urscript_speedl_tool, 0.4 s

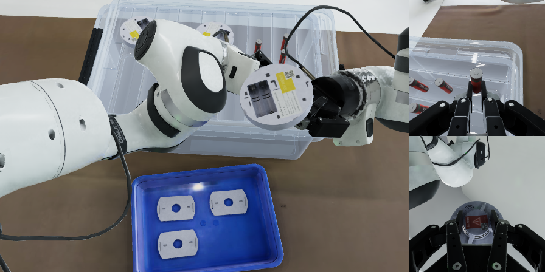R 97 457 304, -76 -45 -46, 57 -11 -82, 46. L 166 663 495, 77 62 18, 12 13 -98, 13. Camera 910, -1 87 50, 100 1 0

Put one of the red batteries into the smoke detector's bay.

speedl(in_tool([0.000, 0.000, 0.000, 0.00, 0.00, 0.00]), a=5) # right
rq_move(239) # right
speedl(in_tool([-0.037, 0.015, -0.102, 0.06, -0.23, 0.37]), a=5) # left
rq_move(255) # left
